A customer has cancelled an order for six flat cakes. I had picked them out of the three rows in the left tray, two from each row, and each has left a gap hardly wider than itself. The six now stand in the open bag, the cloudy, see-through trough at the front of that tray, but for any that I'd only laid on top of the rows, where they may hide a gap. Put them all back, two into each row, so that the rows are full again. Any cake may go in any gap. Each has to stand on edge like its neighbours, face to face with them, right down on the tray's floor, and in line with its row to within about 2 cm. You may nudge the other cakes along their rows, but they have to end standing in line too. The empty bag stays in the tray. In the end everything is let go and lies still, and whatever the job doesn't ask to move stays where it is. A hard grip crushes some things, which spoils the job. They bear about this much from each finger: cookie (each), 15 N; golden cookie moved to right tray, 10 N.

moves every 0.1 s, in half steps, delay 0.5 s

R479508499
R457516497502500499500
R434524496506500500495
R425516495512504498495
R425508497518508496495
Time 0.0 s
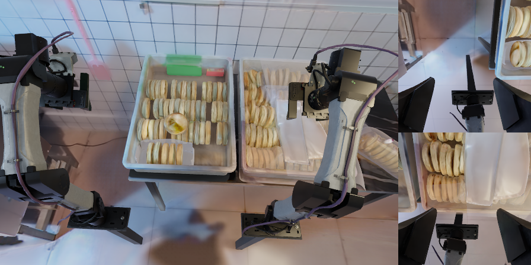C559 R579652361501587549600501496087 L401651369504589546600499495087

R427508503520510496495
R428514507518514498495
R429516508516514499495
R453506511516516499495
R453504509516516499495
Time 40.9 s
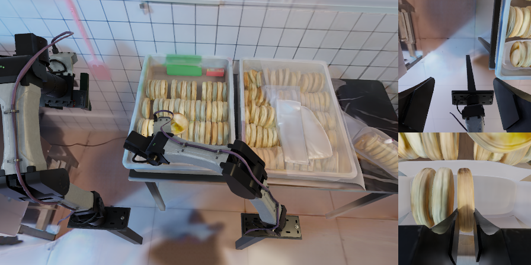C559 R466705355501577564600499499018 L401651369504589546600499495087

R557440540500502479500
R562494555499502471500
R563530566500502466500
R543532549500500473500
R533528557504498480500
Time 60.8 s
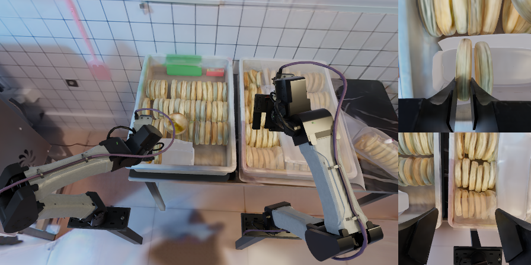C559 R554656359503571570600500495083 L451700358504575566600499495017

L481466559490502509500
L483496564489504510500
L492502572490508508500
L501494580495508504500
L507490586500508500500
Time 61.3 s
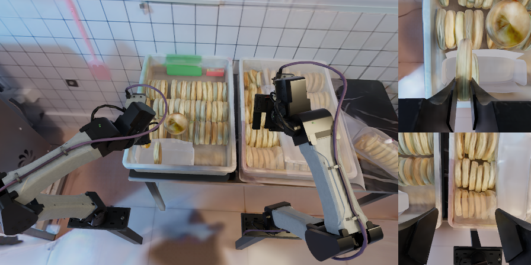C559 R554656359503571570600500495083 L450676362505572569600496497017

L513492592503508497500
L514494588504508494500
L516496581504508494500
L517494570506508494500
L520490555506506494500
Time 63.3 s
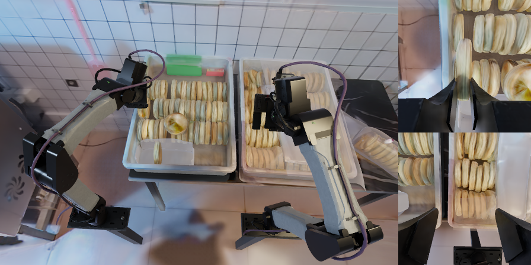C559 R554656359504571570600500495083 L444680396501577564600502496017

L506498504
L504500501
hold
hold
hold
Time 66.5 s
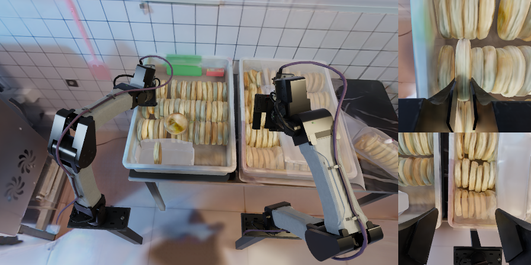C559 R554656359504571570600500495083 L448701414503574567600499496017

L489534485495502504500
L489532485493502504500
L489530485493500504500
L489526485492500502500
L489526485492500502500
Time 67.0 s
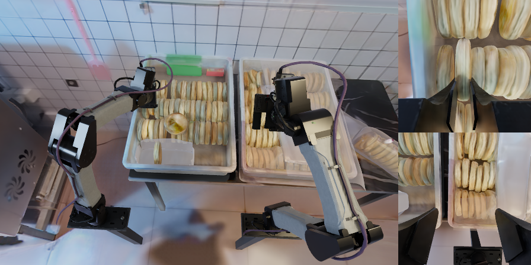C559 R554656359504571570600500495083 L448703414504574567600499496017

L491524486493500504500
L492518490
L496508495
L497504497
hold
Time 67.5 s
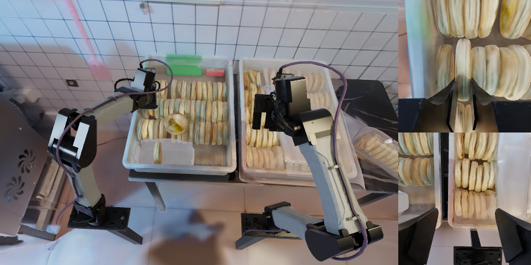C559 R554656359504571570600500495083 L448705414504574567600499496017

hold
hold
hold
hold
hold
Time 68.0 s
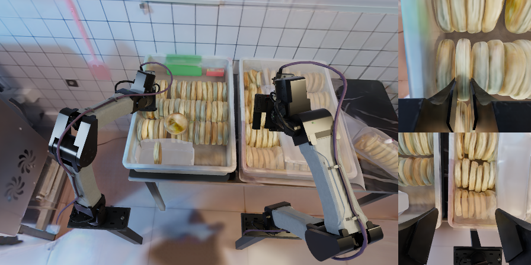C559 R554656359504571570600500495083 L447707412503576565600500496017

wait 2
L497500499500500500514
L497500499500500500509
L499500498500500500505
hold
L499478496
L499458496
L498432488
L499404485
L502378474
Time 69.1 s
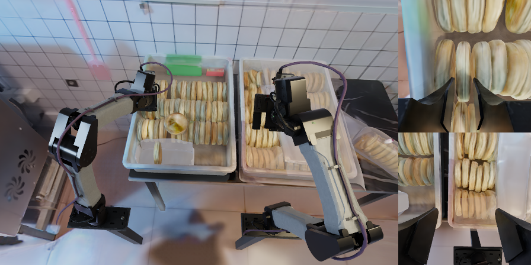C559 R554656359504571570600500495083 L447707412503576565600500496026

L504362461507500496500
L512388435505500496500
L517422417501500497500
L523456404496498499500
L520482395492496501500
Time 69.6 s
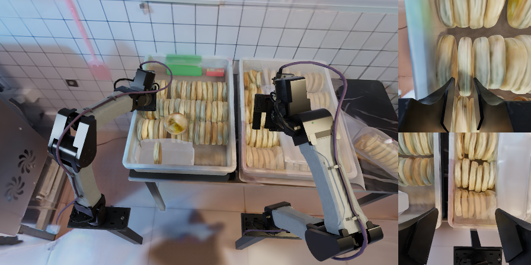C559 R554656359504571570600500495083 L446706411502578563600501496026

L514494394492494501500
L512492395494494500500
L513484399496492499500
L514482401497492497500
L514484401497492497500
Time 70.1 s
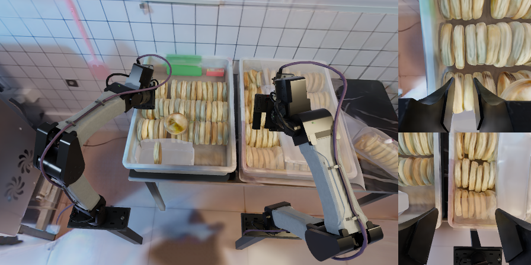C559 R554656359504571570600500495083 L449689400504576565600500493026

L511490398496492499505
L509490398496490499505
L506492401494490500500
L495490428496490501500
L491500440496488501500
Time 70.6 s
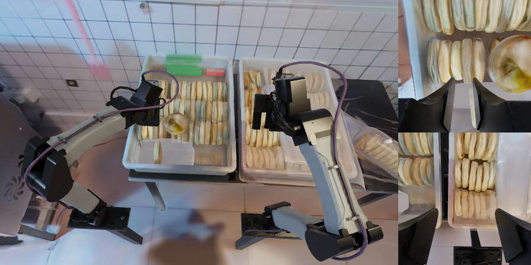C559 R554656359504571570600500495083 L454690382505579561600500492026

L491508446498490501500
L492512444498490501500
L495504451500492500500
L490502470502492499500
L486504483502492499500
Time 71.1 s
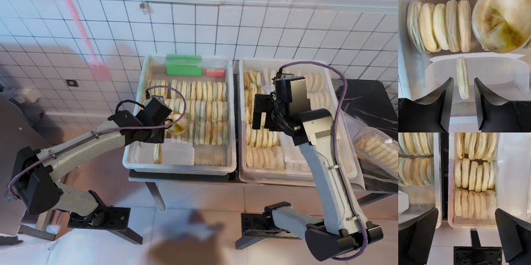C559 R554656359504571570600500495083 L459691365505581558600500492031

L486508488502494499500
L491504492504494499500
L497502497505496496500
L500500500507496496500
L503502501507496496500
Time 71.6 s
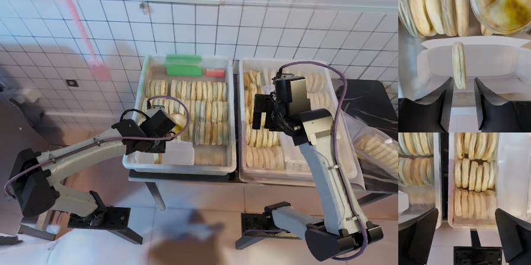C559 R554656359504571570600500495083 L460695358503583556600500493031

L503496501507496496500
L504490501507496496500
L504488501507496496500
L502488499507498496500
L502488499507498496500
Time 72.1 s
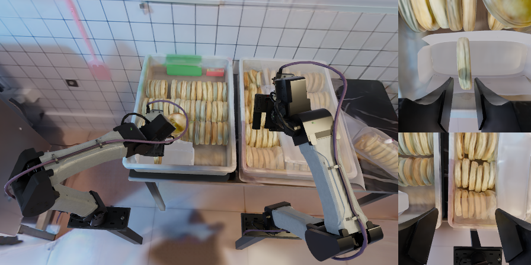C559 R554656359504571570600500495083 L458699356501584555600502494031

L500488500505498496500
L500486500505498496500
L501488502505498496500
L500492500
hold
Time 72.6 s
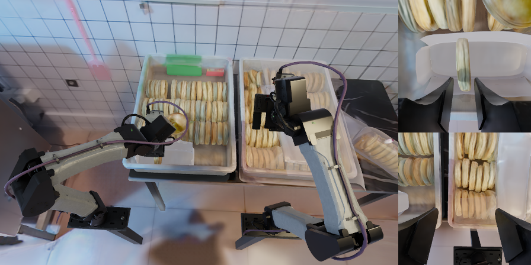C559 R554656359504571570600500495083 L458700357501583555600502495031

hold
hold
hold
L499506498498496501500
L501508497498490501500
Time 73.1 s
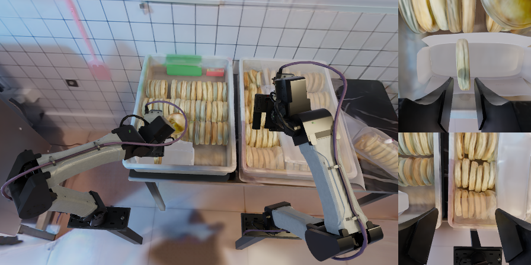C559 R554656359504571570600500495083 L458698357502582558600500496031

L501520497498492501500
L499532498499494503500
L497542499
L498544501
L503538503
L503534503
L506528504
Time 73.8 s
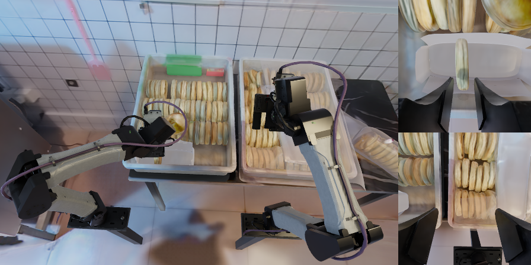C559 R554656359504571570600500495083 L459699356502581558600499499031

L503524503
L503520503499500503495
L503518501497500503495
L501516502497500503495
L500514500497500503495
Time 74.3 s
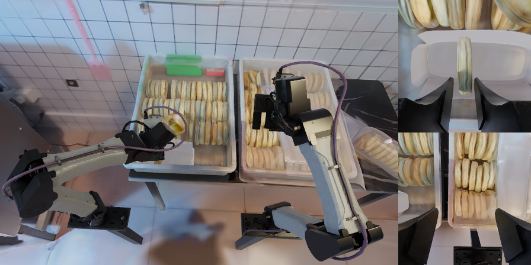C559 R554656359504571570600500495083 L458704356501581558600499500031

L500514500497500503495
L499514498496500506495
L499512498497500503495
L499508498497500503495
L499504498496500501495
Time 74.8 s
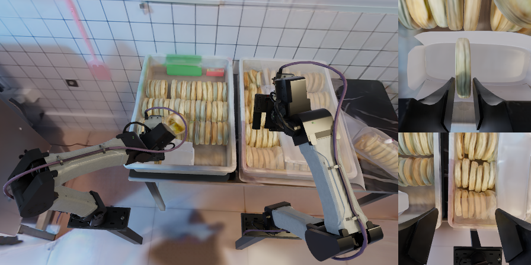C559 R554656359504571570600500495083 L458705356501581559600498500025

L499504498498500501495
L499480498498500501507
L499456498
L499422498
L502392499
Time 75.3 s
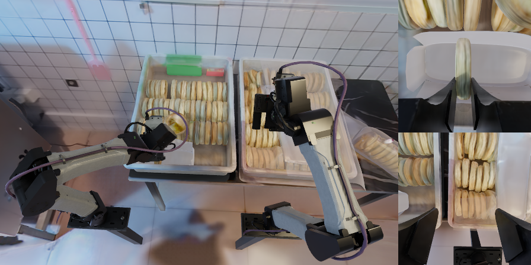C559 R554656359504571570600500495083 L458706356500581559600500500019

L500376500
L491376497
L485380513499500504500
L485386530502502506500
L484400562506504506500
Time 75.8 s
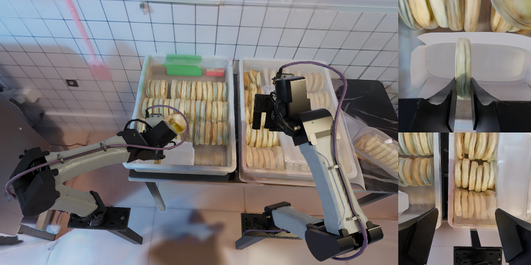C559 R554656359504571570600500495083 L459702357500581558600500500018

L482414581507504508500
L486436587509506508500
L494452586512510505500
L500464578511512503500
L510466587516512499500
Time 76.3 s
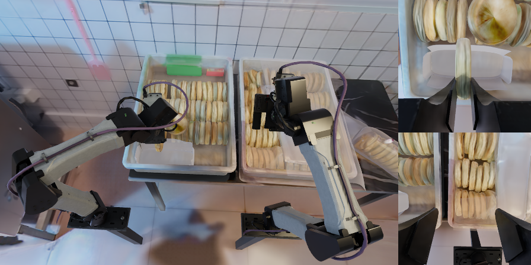C559 R554656359504571570600500495083 L462679362502579561600497501018

L518464599521512493500
L521466603523510493500
L520472605525510492500
L522474606527510491500
L522476606527510491500
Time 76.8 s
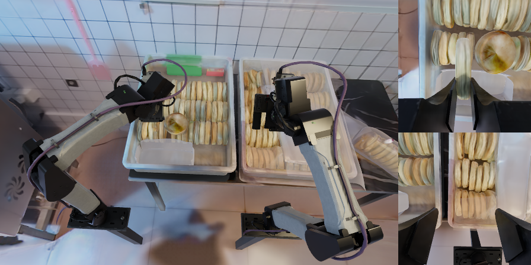C559 R554656359504571570600500495083 L459673377497577563600503502018

L521478604526510489500
L523478598526510489500
L522474587526510489500
L523468577526508489500
L521464565523508488500
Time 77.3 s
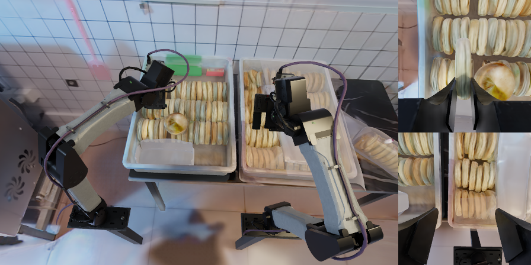C559 R554656359504571570600500495083 L460676395497573568600505500018

L519462557522506489500
L515462552520506489500
L514464548518506492500
L513464546516506493500
L513462546516506493500
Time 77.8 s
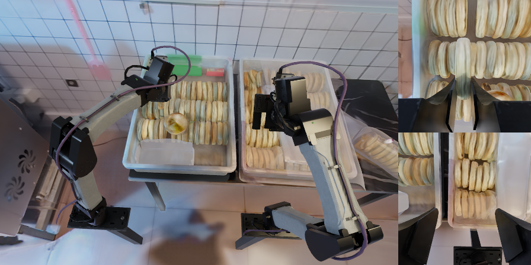C559 R554656359504571570600500495083 L461681407498569573600504498018

L515460546518506490500
L512458544518506490500
L513456540518506490500
L513456534516504491500
L512456530514504491500
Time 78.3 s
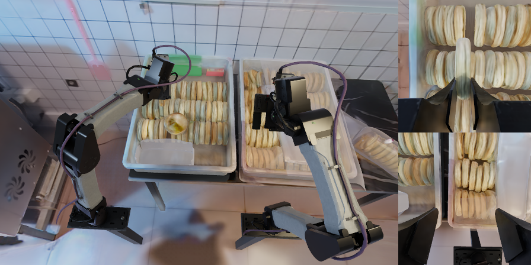C559 R554656359504571570600500495083 L461683412499567575600504498018

L511456528514504491500
L511454528514504491500
L511454526514504491500
L510460524513504494500
L507474515509504495500
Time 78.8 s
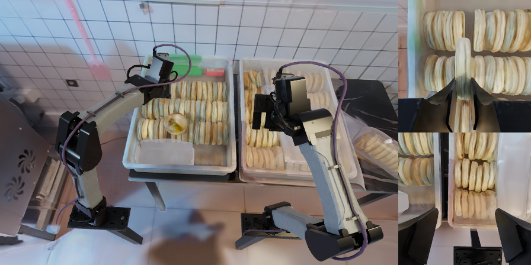C559 R554656359504571570600500495083 L462684415500565576600504497018

L504488505
L503496501
hold
hold
hold
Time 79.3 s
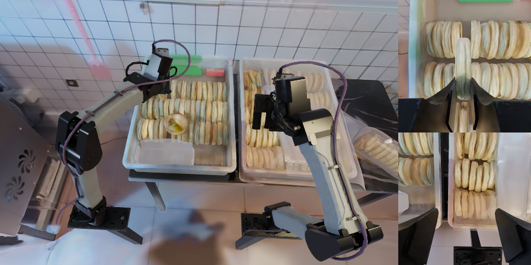C559 R554656359504571570600500495083 L463679418502562579600501496018

L500500521
L502502544
L503506566
L502518571
L503528568493500504500
L503532562491502505500
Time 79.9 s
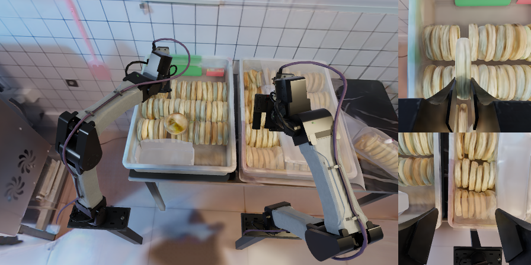C559 R554656359504571570600500495083 L464678419504561579600500495018

L504540543491502505500
L500548525489502506500
L497556505487502506500
L500556500489502506500
L501558496491502505500
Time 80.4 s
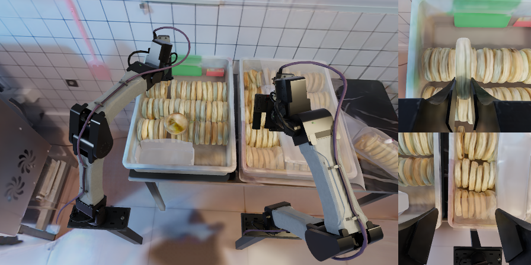C559 R554656359504571570600500495083 L465676434504557582600498496018

L500564494493500504500
L498574494492500502500
L498576494492500502500
L501574497
L502578499
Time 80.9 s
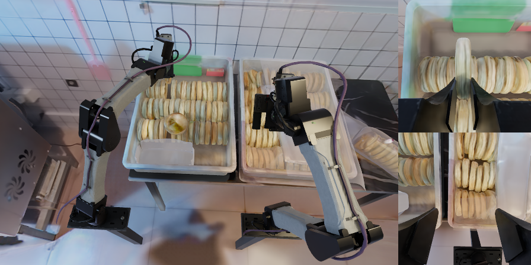C559 R554656359504571570600500495083 L465681440504558581600499496018

L501586497
L499586498
L499572498
L499564496
L498556494
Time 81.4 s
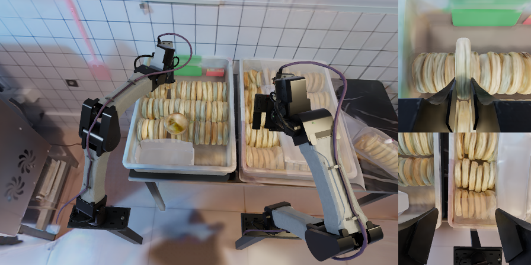C559 R554656359504571570600500495083 L465690439504559580600500495018

L497556490
L497550490
L497546490
L497546490
L496552489
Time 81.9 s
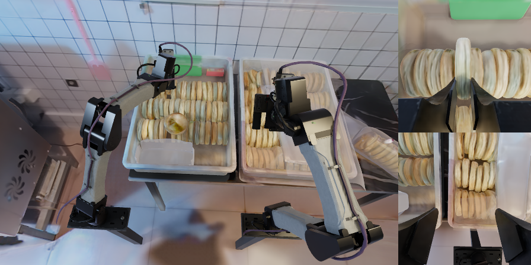C559 R554656359504571570600500495083 L465699440504559580600500495018

L493556485492500502500
L494554487492500502500
L496548487494500502500
L496542489494500502500
L496540489493500504500
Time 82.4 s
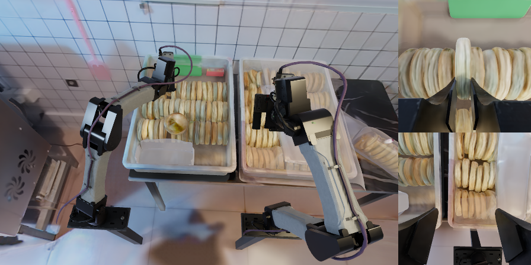C559 R554656359504571570600500495083 L465701440504558581600499495018

L496534489493500504500
L497534490493500504500
L497534490492500502500
L497532490494500502500
L497526490
